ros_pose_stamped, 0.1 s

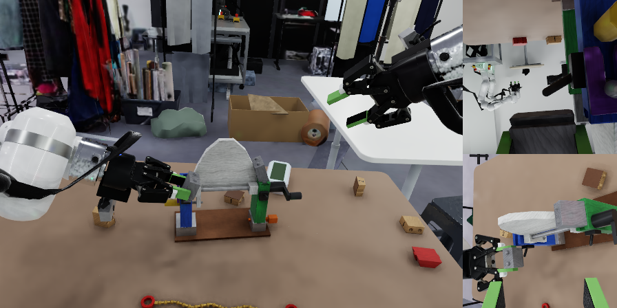R 457 -208 377, 44 64 -63, 3 -71 -70, 60. L 465 91 178, 13 -93 -34, 99 14 0, 44. Camera -115 16 593, 87 -3 -49, -1 -100 6
right_pose: {position: {x: 0.4571, y: -0.2084, z: 0.3771}, orientation: {x: -0.900, y: 0.073, z: -0.216, w: 0.372}}
right_gripper: {position: 0.0604}
left_pose: {position: {x: 0.4645, y: 0.0907, z: 0.1784}, orientation: {x: 0.537, y: 0.620, z: -0.376, w: 0.432}}
left_gripper: {position: 0.0438}

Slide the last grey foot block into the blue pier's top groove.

right_pose: {position: {x: 0.4571, y: -0.2077, z: 0.3776}, orientation: {x: -0.900, y: 0.073, z: -0.216, w: 0.372}}
right_gripper: {position: 0.0606}
left_pose: {position: {x: 0.4661, y: 0.0925, z: 0.1783}, orientation: {x: 0.537, y: 0.620, z: -0.375, w: 0.432}}
left_gripper: {position: 0.0038}
